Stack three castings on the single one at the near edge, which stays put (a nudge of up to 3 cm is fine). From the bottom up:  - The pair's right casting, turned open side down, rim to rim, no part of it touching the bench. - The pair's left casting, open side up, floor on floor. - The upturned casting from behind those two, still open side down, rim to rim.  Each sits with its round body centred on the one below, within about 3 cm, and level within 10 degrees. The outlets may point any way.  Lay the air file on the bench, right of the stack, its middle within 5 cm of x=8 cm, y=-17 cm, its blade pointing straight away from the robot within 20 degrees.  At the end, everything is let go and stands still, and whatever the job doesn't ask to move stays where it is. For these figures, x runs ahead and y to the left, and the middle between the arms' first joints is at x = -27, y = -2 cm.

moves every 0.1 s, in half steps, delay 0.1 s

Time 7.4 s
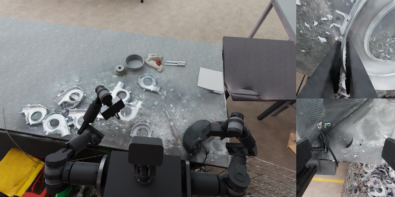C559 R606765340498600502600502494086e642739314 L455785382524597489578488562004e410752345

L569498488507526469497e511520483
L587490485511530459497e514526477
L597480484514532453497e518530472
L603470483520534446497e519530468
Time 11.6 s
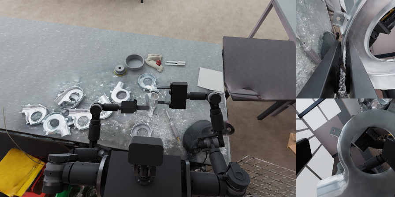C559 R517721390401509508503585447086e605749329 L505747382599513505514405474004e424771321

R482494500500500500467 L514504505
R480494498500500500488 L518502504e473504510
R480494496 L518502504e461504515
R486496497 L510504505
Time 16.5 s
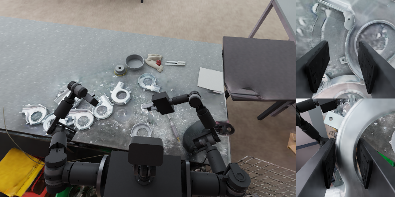C559 R495743375412548496548588495022e597743333 L405790416515597519581499441033e370741344

R449630418568444448490e446482507
R464622425568440452490e448484502
R476612432562438455490e450484500
R487596441557440457490e450484500
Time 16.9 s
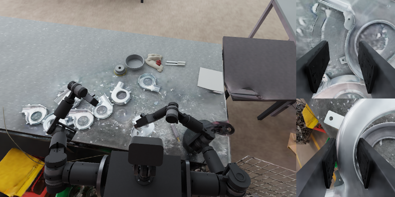C559 R486770358439579496563552557022e587739334 L405790416515597519581499441033e370741344

R494580452549444464490e458486498
R497562464540452473490e466490497
R500544476528464480490e476494496
R501524488517480487490e484496497
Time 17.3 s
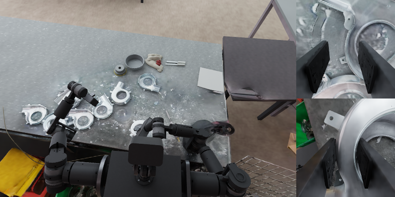C559 R484786349460592505543513589022e579737333 L405790416515597519581499441033e370741344

R502508496506492496490e494498499
hold
hold
hold
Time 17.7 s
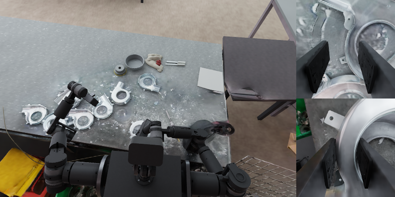C559 R484788348463593507537507593022e577737333 L405790416515597519581499441033e370741344

hold
R500510500502500502490
R502522502504500502490
R502526502
R500524500502500502490
R500518500
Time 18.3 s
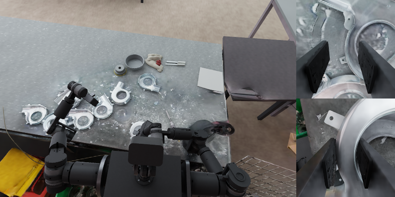C559 R484792348462592509536506593022e578739332 L405790416515597519581499441033e370741344

R502512502
R500508500
R500504500
R500502500500500500523
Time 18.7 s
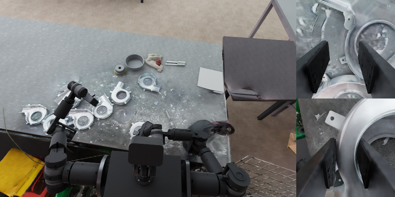C559 R484793348461591510536506593022e579741332 L405790416515597519581499441033e370741344

R500502500500500500523
R500502500500500500516
hold
hold
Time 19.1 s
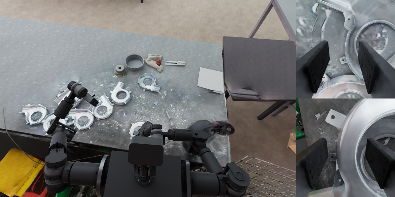C559 R484794348461591510536506593045e579740332 L405790416515597519581499441033e370741344

hold
R500470500
R500440500
R529426510498510496515
R557426513493520493515
R537456511496512494500e502490504
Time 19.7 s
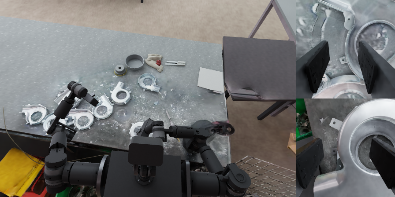C559 R488782349463593510542507591057e579736334 L405790416515597519581499441033e370741344

R508488503e494508497
hold
hold
hold
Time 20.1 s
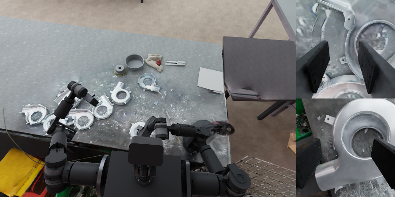C559 R491778350465593510545507589059e581735335 L405790416515597519581499441033e370741344

R534510519496514494500e514504501
R619528558487546483500e550514502
R716546584475580470500e590524500
R767550576471596462500e608524493
R752538543473588464500e599520488
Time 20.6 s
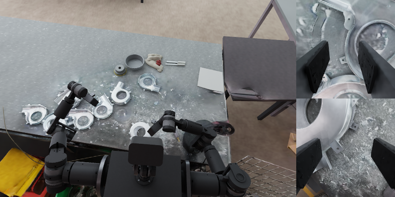C559 R523785362485598508578507562059e591737335 L405790416515597519581499441033e370741344

R670520514482558477500e567514488
R568506502493522491500e530506493
R512502499
hold
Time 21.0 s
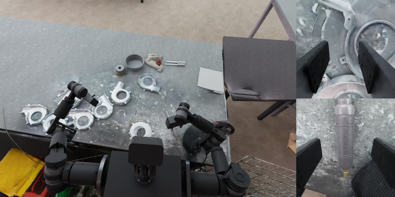C559 R553789366501600500595499530059e604740333 L405790416515597519581499441033e370741344

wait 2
R498510500
R498522498
R498528498
R500528498500498502500e488538481
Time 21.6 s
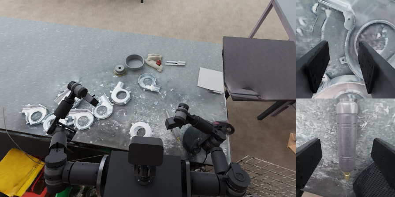C559 R552792366501600500595500530059e603742332 L405790416515597519581499441033e370741344

R500524498e484538481
R498524496
R498526500
R500526500
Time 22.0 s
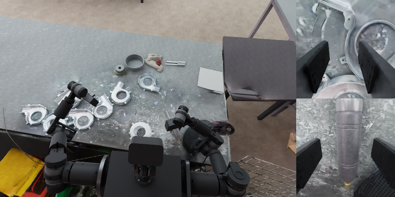C559 R552797365499600500595500531059e602748329 L405790416515597519581499441033e370741344

R500522500e489522487
R500520500e487522487
R498512498500500500460
R500502500500500500460
